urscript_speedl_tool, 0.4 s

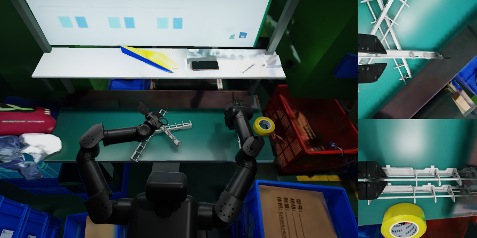R 449 1218 728, 49 86 16, 87 -49 -3, 6. L -117 1130 754, 0 86 51, 70 -37 62, 20. Camera 1255, 2 83 56, 100 -2 0

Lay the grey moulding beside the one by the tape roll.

speedl(in_tool([0.001, 0.001, -0.002, 0.00, 0.00, 0.01]), a=5) # right
rq_move(214) # right
speedl(in_tool([-0.002, -0.002, 0.002, 0.00, -0.01, -0.01]), a=5) # left
rq_move(211) # left
